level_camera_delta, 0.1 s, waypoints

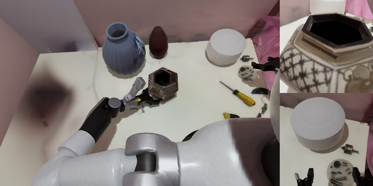R 469 663 411, -21 64 74, 96 0 27, 69. L -9 809 337, 75 50 43, 54 -8 -84, 69. Camera 844, -11 91 40, 99 11 0

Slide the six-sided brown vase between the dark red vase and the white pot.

R500501500500500500500 L548497524499496499500
